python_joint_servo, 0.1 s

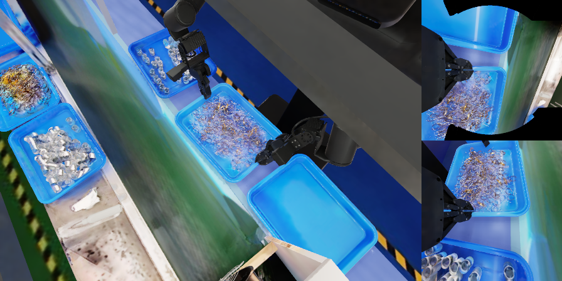R joints 50 -56 -28 -120 -102 69 -24, 156 -337 23, 2 33 -95, -5 -94 -33, 3. L joints 34 14 -23 -140 53 58 49, 209 25 32, 44 -26 -86, -4 -96 27, 3. Camera 529 103 866, -27 -29 -92, -74 68 0
right.servo_j([0.868, -0.977, -0.484, -2.097, -1.789, 1.197, -0.411])
right.gripper.move(0.003)
left.servo_j([0.596, 0.238, -0.398, -2.442, 0.916, 1.010, 0.849])
left.gripper.move(0.003)

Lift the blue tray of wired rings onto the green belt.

right.servo_j([0.892, -0.976, -0.533, -2.114, -1.845, 1.217, -0.451])
right.gripper.move(0.000)
left.servo_j([0.599, 0.222, -0.386, -2.478, 0.957, 1.049, 0.894])
left.gripper.move(0.000)
